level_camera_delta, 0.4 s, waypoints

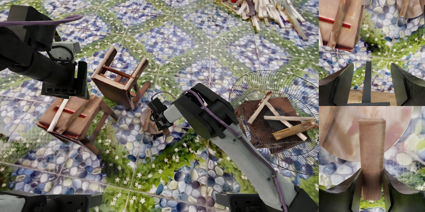R 27 787 296, -9 93 34, 92 -5 39, 32. L -264 393 251, 2 93 38, 100 0 -6, 64. Camera 875, 0 88 47, 100 0 0

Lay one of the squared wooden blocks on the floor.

R489472476502476507468 L525550518500499501499
